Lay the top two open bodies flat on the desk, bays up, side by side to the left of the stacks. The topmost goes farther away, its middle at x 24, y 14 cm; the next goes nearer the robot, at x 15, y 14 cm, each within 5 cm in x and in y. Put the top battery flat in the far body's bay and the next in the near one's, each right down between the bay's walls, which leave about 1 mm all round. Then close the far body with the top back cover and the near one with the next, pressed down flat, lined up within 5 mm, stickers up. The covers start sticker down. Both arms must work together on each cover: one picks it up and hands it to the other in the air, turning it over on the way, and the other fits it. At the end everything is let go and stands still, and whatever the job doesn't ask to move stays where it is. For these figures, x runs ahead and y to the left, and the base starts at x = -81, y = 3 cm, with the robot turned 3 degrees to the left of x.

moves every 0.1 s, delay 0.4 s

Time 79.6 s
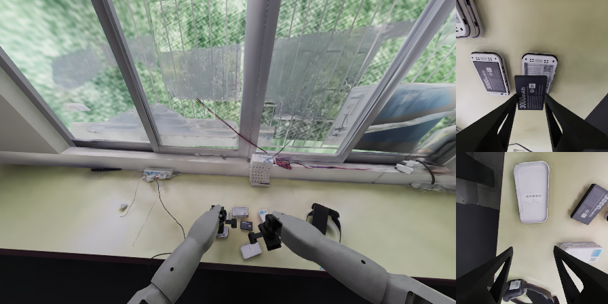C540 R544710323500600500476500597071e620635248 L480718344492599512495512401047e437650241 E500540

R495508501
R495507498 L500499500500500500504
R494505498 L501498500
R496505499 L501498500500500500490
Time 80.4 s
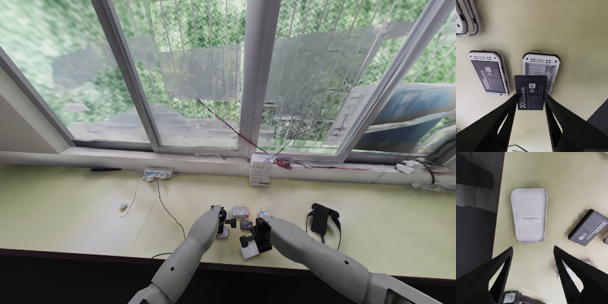C540 R537716322500600500473500596071e613638249 L480719344492599512496512401047e437650241 E500540

hold
L500498500500500500504
hold
R498506498 L503502496500503500490
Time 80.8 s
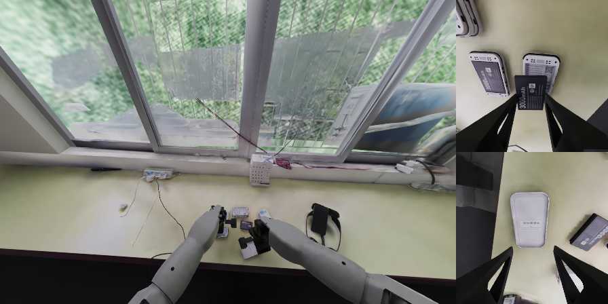C540 R535718321500600500472500596071e612639249 L481719344492599512496512401047e437650241 E500540

R495512496501499500500 L505505493500505500490
R493513494 L505506493500504499504
R494511492 L503506494
R496508495 L502504496500501500490
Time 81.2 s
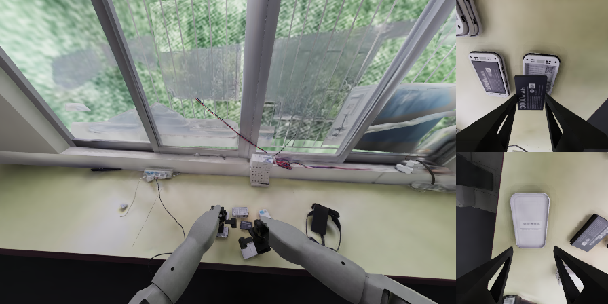C540 R535719322500600500472500596071e611639249 L481719344492599512496512401047e437651241 E500540

R498505498 L501502498
L503500498500500500504
L505500497
L505501496497500498490
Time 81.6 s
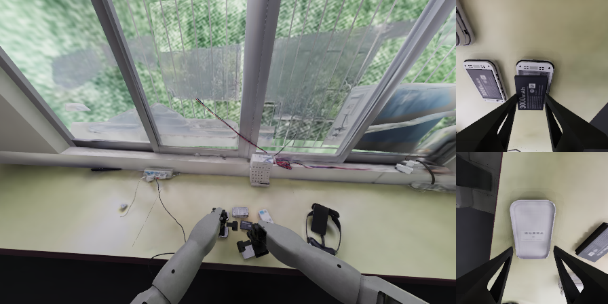C540 R533724319500600501471499596071e610641248 L482721342493599513492512401047e437651240 E500540

L504503496494500496490
L502502497492500495504
L500502497491500495500
L498502497494500497490
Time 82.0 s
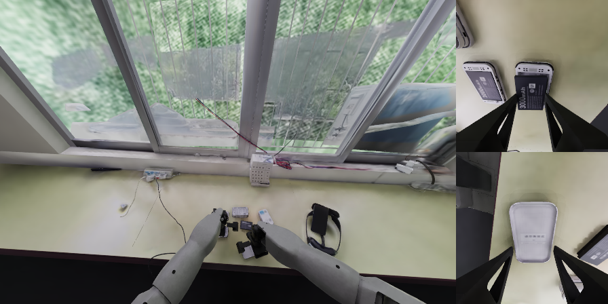C540 R533725319500600501471499596071e609641247 L484722342494599512491512401047e438651240 E500540

L499501498
R500498500 L500499499500500500504
R500498501
R500498500 L500498500500500500490
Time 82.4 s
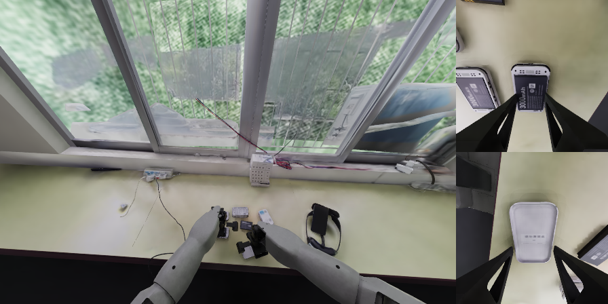C540 R533725319500600501471499596071e609641247 L484723340500600502492502400047e439651242 E500540

R500498500
R500498500 L500498500500500500504
R500498501
R500498501 L500498500500500500490
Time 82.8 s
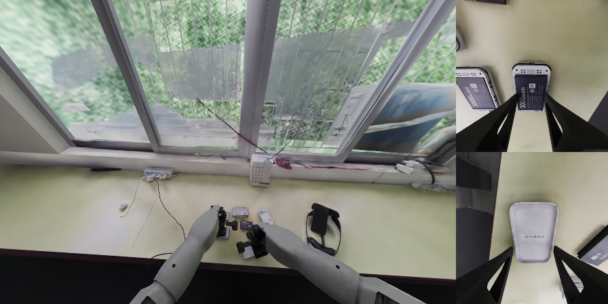C540 R533725319500600501471499596071e609641247 L484723341500600502492502400047e439650242 E500540

R500498500
R500498500 L500499500500500500504
R500498500
L499498500500500500490
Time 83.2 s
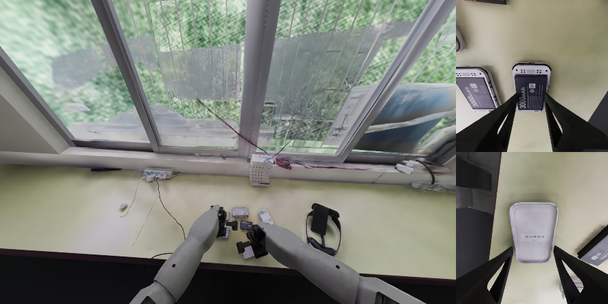C540 R533725319500600501471499596071e609641247 L484723341500600502492502400047e439650242 E500540

R501495501 L500498500
R502492502 L500499500500500500504
R502493502
R501495501 L500498500500500500490
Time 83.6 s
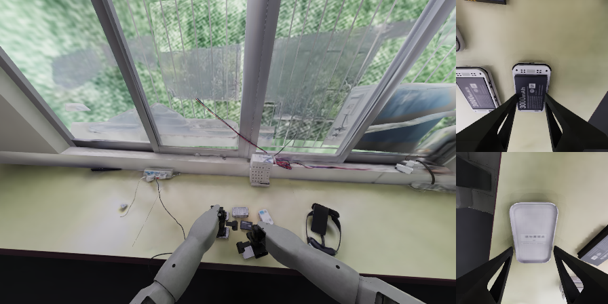C540 R533725319500600501471499596071e609641247 L484723341500600502492502400047e439650242 E500540

R502500500
R501503500 L500498500500500500504
hold
L500498500500500500490
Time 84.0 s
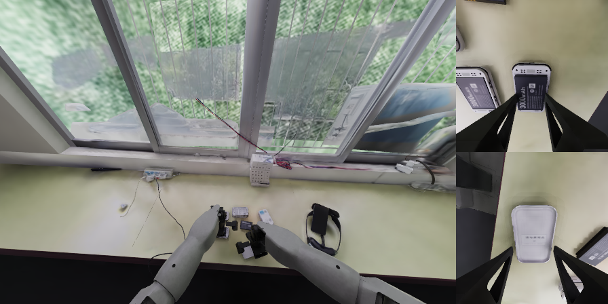C540 R532724319499600501471499596071e609641247 L484723341500600502492502400047e439650242 E500540

hold
R500498501 L500499500500500500504
hold
L500499500500500500490
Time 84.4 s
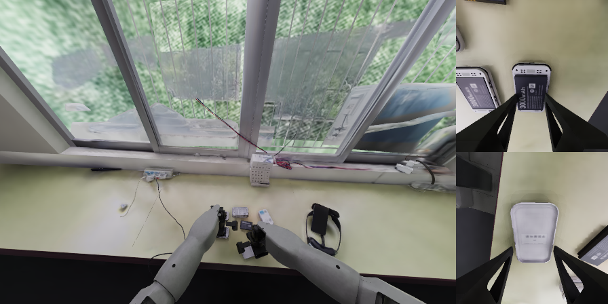C540 R533724319500600500471500596071e609641247 L484723341500600502492502400047e439650242 E500540

hold
L499499500500500500504
hold
L500499500500500500490
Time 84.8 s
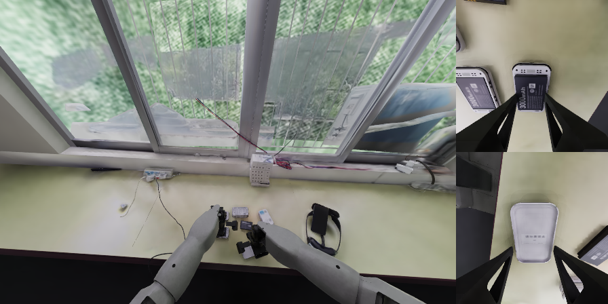C540 R533724319500600501471499596071e609641247 L484723341500600502492502400047e439650242 E500540

hold
L500498500500500500504
L500498500
R500498500500499500481 L500498500500500500490
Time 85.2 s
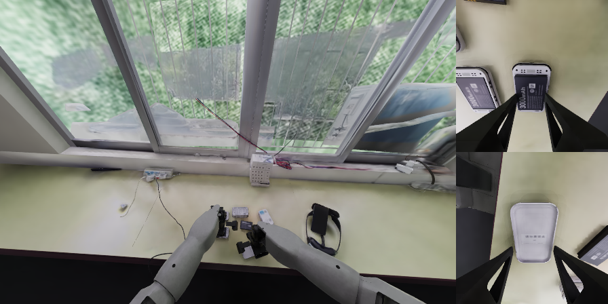C540 R533724319500600501471499596071e609641247 L484723341500600502492502400047e439650242 E500540

R500498500500499500481
R501499500500500500491 L500498500500500500504
R500499499499500500493
R500499499499500500493 L500499500500500500490
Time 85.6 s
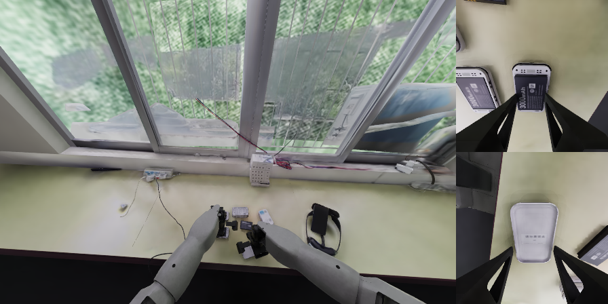C540 R533724319500600501471499596061e609641247 L484723341500600502492502400047e439650242 E500540

R501499500500500500493
L500498500500500500504
hold
L500499500500500500490
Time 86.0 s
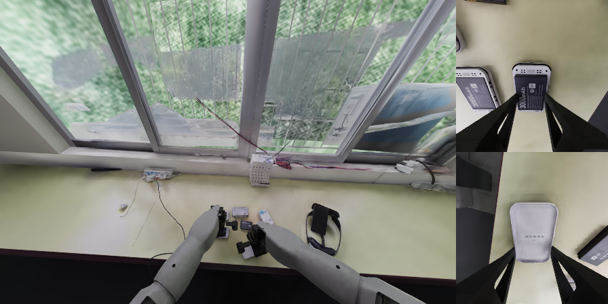C540 R533725319500600501471499596059e609641247 L484723341500600502492502400047e439650242 E500540

hold
L500498500500500500504
hold
L500499500500500500490
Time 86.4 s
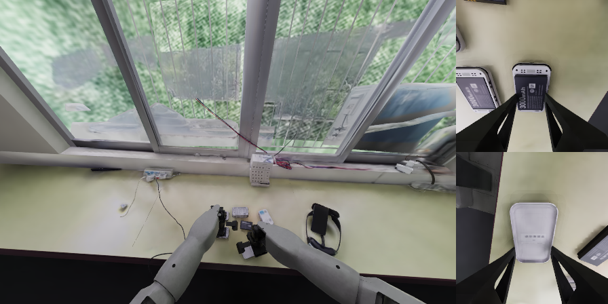C540 R533725319500600501471499596059e609641247 L484723341500600502492502400047e439650242 E500540

R500498500
R500498500 L500498500500500500504
hold
R499498500 L500499500500500500490
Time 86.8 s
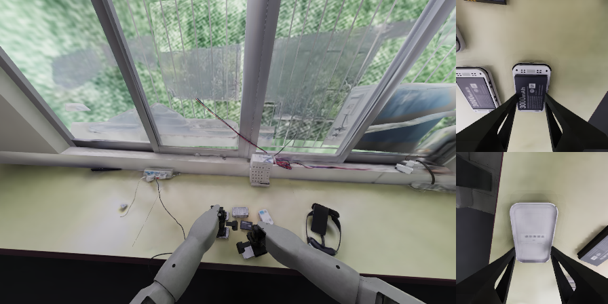C540 R533725319500600501471499596059e609641247 L484723341500600502492502400047e439650242 E500540

R500498500
L500498500500500500504
R500494500 L500498500500500500514
R499490500 L500499500500500500512
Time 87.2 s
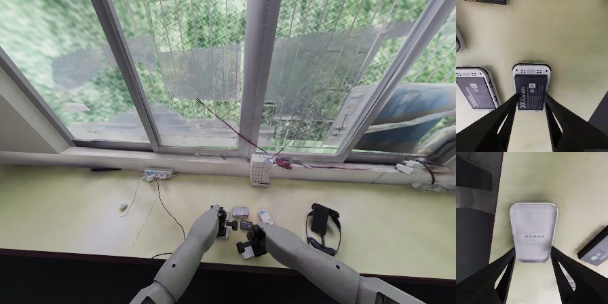C540 R533725319500600501471499596059e609641247 L484723341500600502492502400047e439650242 E500540

R498481500499501506490 L501487500500500495508
R498473501498502512490 L501475500499500490500
R501472505498503516490 L501473499499499485516
R502480502498503517490 L498479500499499483516
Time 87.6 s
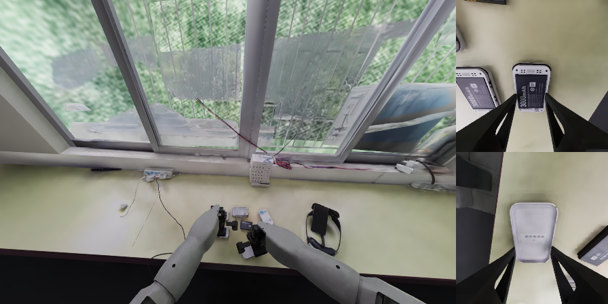C540 R532724318500600500471500596059e610641247 L484723341500600502492502400058e439651242 E500540

R498485498497502518490 L501483497499499482509
R495486498496502518490 L503484496499499482500
R493485502496503518490 L506484496499500482500e493499491
R492485506497503518490 L507483497499500482500e494499492
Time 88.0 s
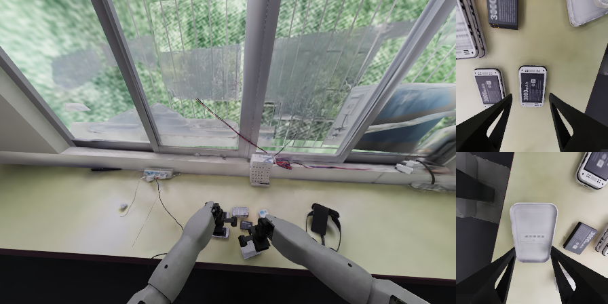C540 R531713322479598499475496597059e614640244 L486713341521598501493503400073e437651239 E500540

R492486508498503518490 L503482500500499483500
R491488507497503518490 L503482500500498482500
R489489507496503519490 L507484497499499482500
R487488508496503519490 L510484496499500482500
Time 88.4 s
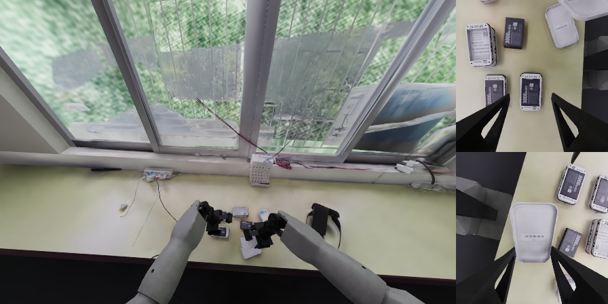C540 R528707323454589495479494597059e616640239 L489707339546589499493502400073e435651236 E500540

R488488509497504518490 L511483496499500481500
R488488509497504518490 L510484496498500481500
R488488508497503519490 L508484497498499482500e500499498
R488488508497503519490 L509484498498499482500e498498499
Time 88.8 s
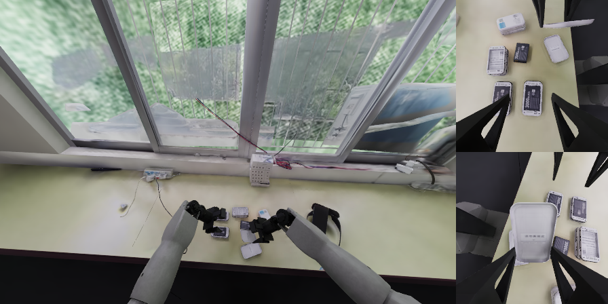C540 R525702327432573494484493599059e614642237 L490700340567574501497504400073e436652233 E500540

R488487509497503519490 L506484498499500482500
R488487509496503519490 L505485498499499482500
R488487509496503519490 L507483499499499482500
R487487509497503519490 L512484497498500481500e504499500
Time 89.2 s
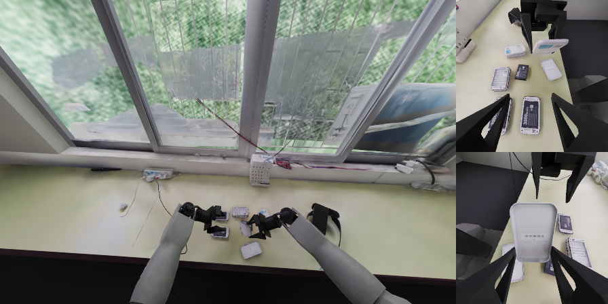C540 R521696331415553496491493599059e609645237 L495692339585552499498503400073e438653232 E500540

R485488509497503519490 L514484497498500481500e502499501
R484488508497503519490 L510486499499499483500
R484491506497502515490 L506490501500499486500
R485494504498502510490 L509493501499499489500
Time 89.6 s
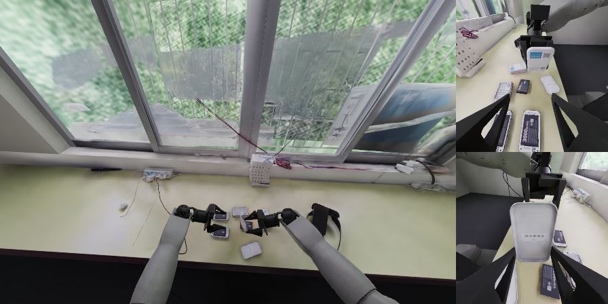C540 R517691336404528498496496600059e601647237 L496685339596528500500502400073e440653232 E500540

R488495503499501508490 L512496499499500491500e497497504
R491493503500501507490 L509495500500500492500e491496504
R494495503500501505490 L501500500500500496500
R497495503 L495497505
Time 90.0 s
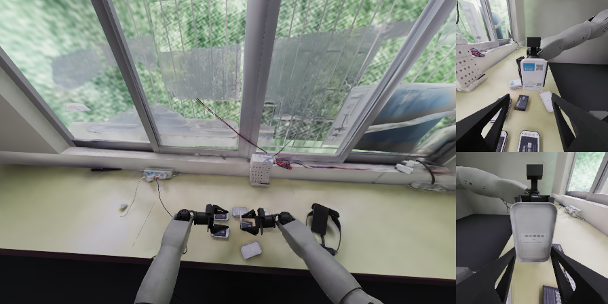C540 R511690337400508500500500600059e593650238 L499682338600509501501500400073e442653232 E500540

R499496503 L500497503
R500495503 L503497502e489496504
R500495502 L504497501e487495504
R500495502 L501499501
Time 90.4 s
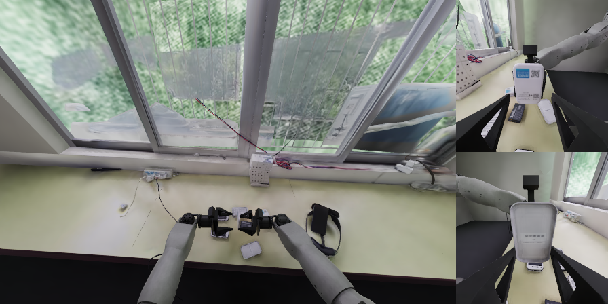C540 R509689337400501501501501600059e589651238 L502682337600500501501499400073e441653232 E500540

R500497501 L498497504
R500498500 L500497503
R500498500 L500497502e495497503
R500498500 L500497502
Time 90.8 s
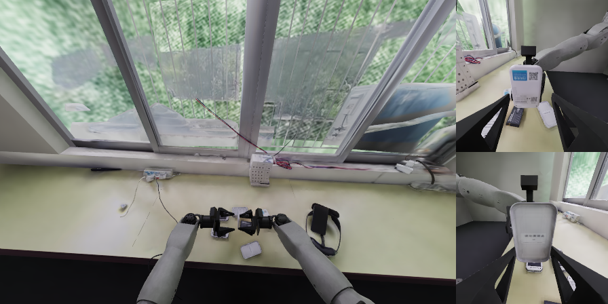C540 R509689338400501501501500600059e589651239 L504682336600500500500499400073e439653233 E500540

R500498500 L498498502
L499497502
L500497502
L500498501
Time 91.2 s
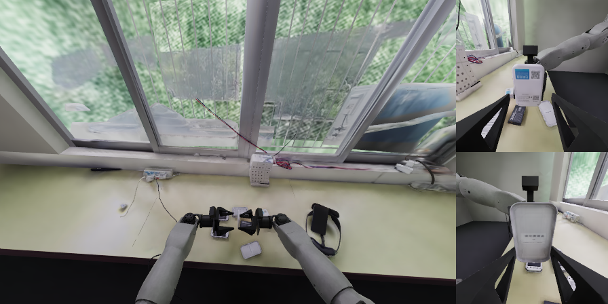C540 R509688338400500501501500600059e589651239 L505682336600500500500499400073e438653233 E500540

hold
hold
hold
hold
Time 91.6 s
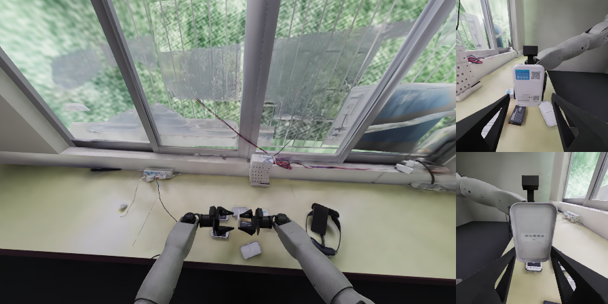C540 R509688338400500501501500600059e589651239 L504682337600500500500499400073e438652234 E500540

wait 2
L505499501
L509499502500501500500
L511499502
L511498502
L508498501e498497505
L506499500e496497504
L503499500
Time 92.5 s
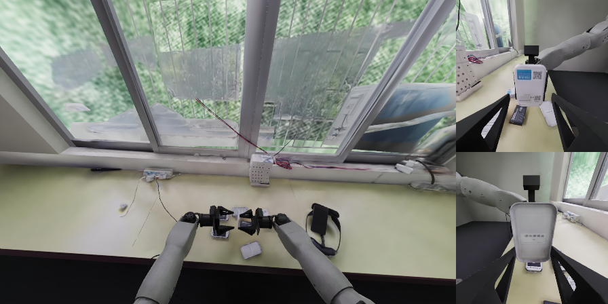C540 R509688338400500501501500600059e589651239 L505682338600500500500500400073e438652234 E500540

L501499502
L503499501
L504499500
L504499500
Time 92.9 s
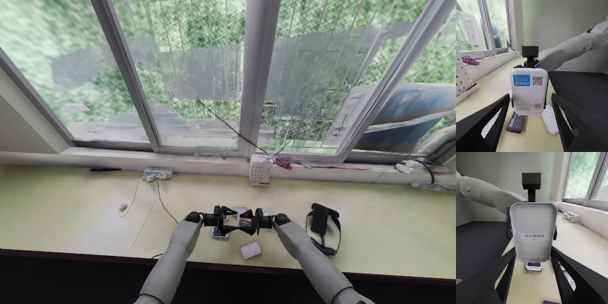C540 R509688338400500501501500600059e589651239 L509682338600499499499500400073e438652236 E500540

L503499500
L503499500e497497502
L503498500e497497502
L501498499
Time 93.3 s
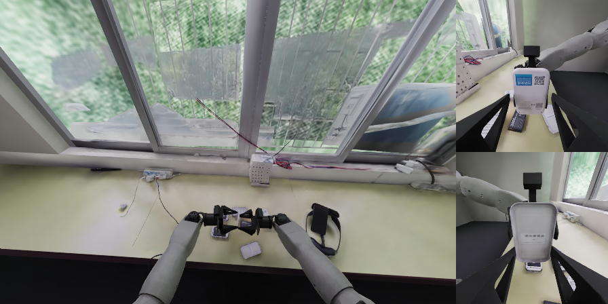C540 R509688338400500501501500600059e589651239 L509682338600500500500500400073e438652236 E500540

L498498500
hold
hold
hold
hold
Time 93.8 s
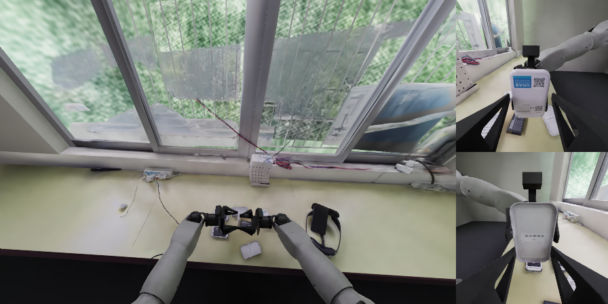C540 R509688338400500501501500600059e589651239 L511682338600500499499500400073e438652236 E500540

L500499500500500499479
L500499500500500499479
L501498500500500500490
L501499500499500500494
L500498500500500500494
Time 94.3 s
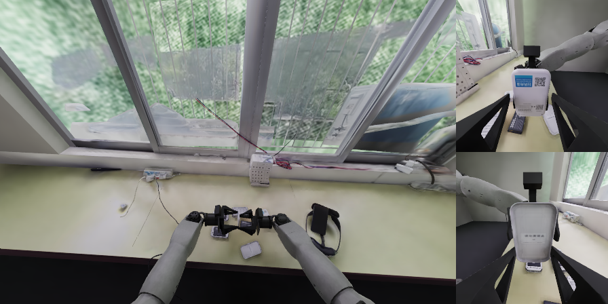C540 R509688338400500501501500600059e589651239 L510682338600500500500500400063e438652236 E500540

L500499500500500500494
R500498500500500500515 L500499500500500500504
R500498500500500500515
R500499500500500500512
hold
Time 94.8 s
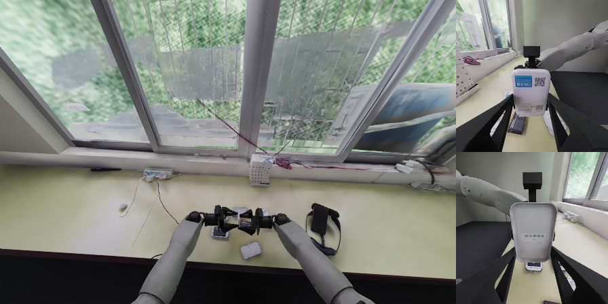C540 R509688338400500501501500600059e589651239 L510682338600499499499500400059e438652236 E500540

hold
hold
hold
R512500499500499495500 L488500501500501505500
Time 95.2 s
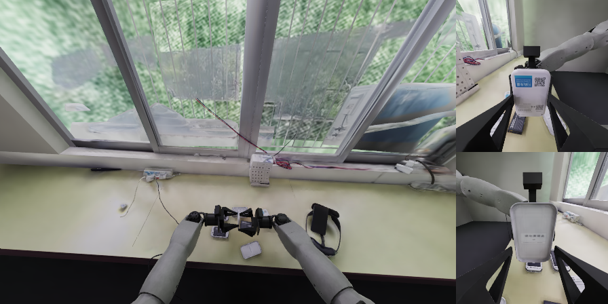C540 R509688338400500501501500600073e589651239 L510682338600499499499500400059e437652236 E500540

R523501499501498489500 L476502503500501510500
R526504498503498483500 L472504508500501515500
R525508498504498480500 L475504514501500518500
R518509493503497480500 L482504516501500519500
R514509492503496480500 L487504516501501518500
R512509492503496481500 L488506516501501518500
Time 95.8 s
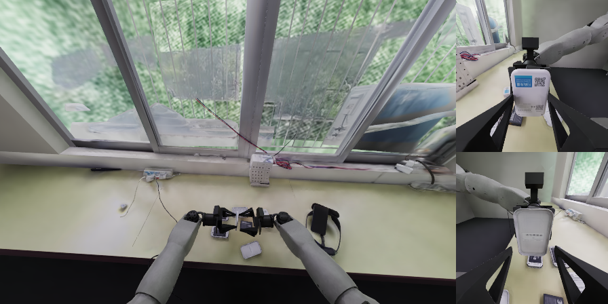C540 R514689338401512499499499600073e594649238 L504685338599511498498499400059e433650237 E500540

R513510493503497481500 L488506518501501518500
R514509495504497480500 L487505519501501518500
R513509495504497480500 L487505519501501519500
R512509495504497480500 L487505519501501519500
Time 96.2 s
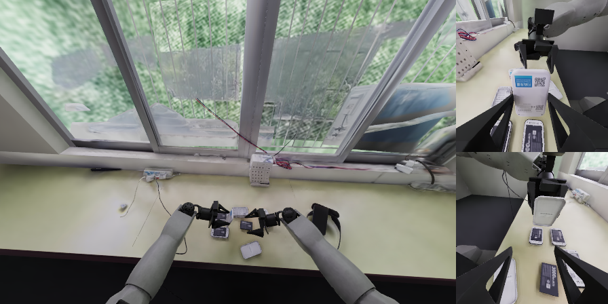C540 R520694334408539495493496600073e604646238 L499689344593537497498498400059e426647242 E500540

R511509495504497481500 L488505519501501518500
R512509494504497481500 L487505520501501518500
R512509495504497481500 L487506520501500518500
R512509495504497480500 L487506520501500518500
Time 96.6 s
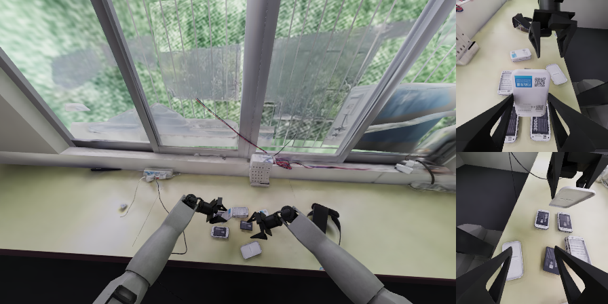C540 R524699331423563494488495599073e611643238 L494694349579561495496497400059e422643249 E500540

R511508496504497480500 L487505519501501518500
R510507496504496481500 L488505519501501518500
R511508496504496481500 L488504520501501518500
R511508496504497481500 L489505519500501518500
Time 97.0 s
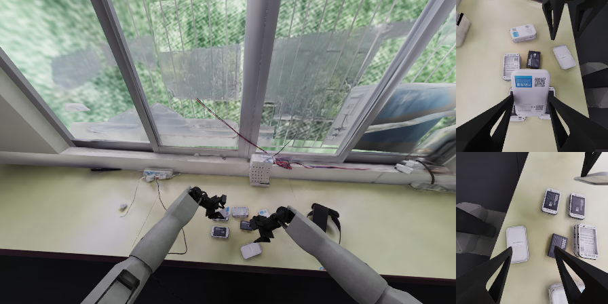C540 R529705328443582494482495598073e614641240 L490698356561579494496496400059e422639258 E500540

R510509495504497481500 L491505519500501518500
R507509496504497481500 L493505518500501518500
R506510496504497481500 L494506518501501518500
R501514497503497485500 L497508514501501516500
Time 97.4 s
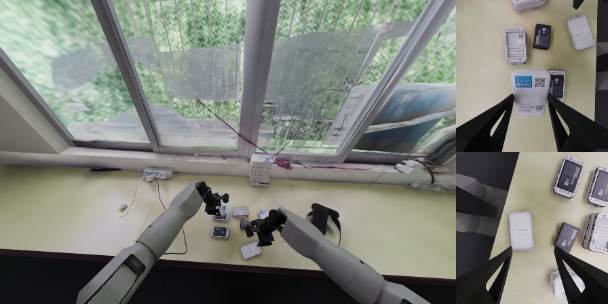C540 R533710325469595496476496597073e616639244 L483704362537593494495495400059e423635266 E500540

R496517497502498490500 L501509510500501514500
R496515497501499493500 L503507506500500510500
R498507497501500497500 L506507502500500504500
L507508498
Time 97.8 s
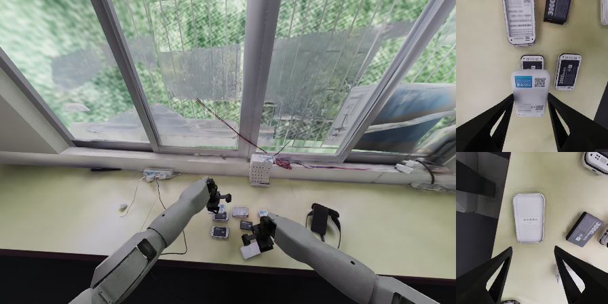C540 R536716322494600499471499596073e614638247 L480709368512599494495495400059e428632274 E500540

R501498502 L505508497
R501498503 L504507498
R501498502 L505506498
R501498501 L506505498
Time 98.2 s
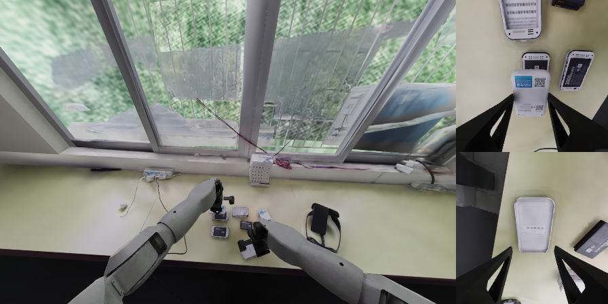C540 R534720320499600499470501595073e611639249 L481713368503600493495493400059e433631278 E500540

L504503498
L504504497
L503506497
L504505497
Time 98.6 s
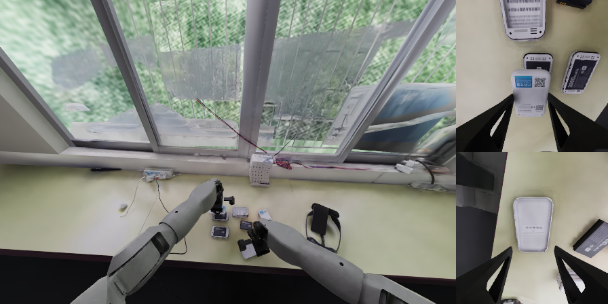C540 R534720320500600499470500595073e611639249 L482715369503600494496494400059e435631278 E500540

L504502498
L503500499
L502499499
hold
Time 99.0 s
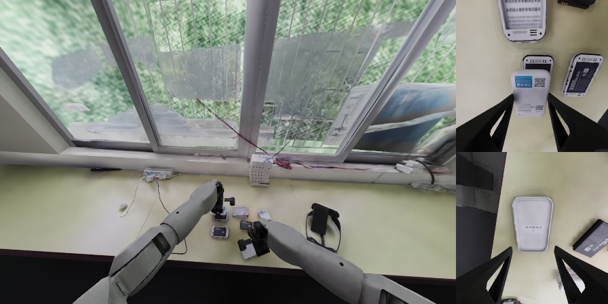C540 R534720320500600500470500595073e611639249 L482717368503600494496494400059e435632277 E500540

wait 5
R498505499 L505507496
R497512499 L509515492500501501500
R496513497 L509515490
R495510495 L505511492
R495505494 L501506497
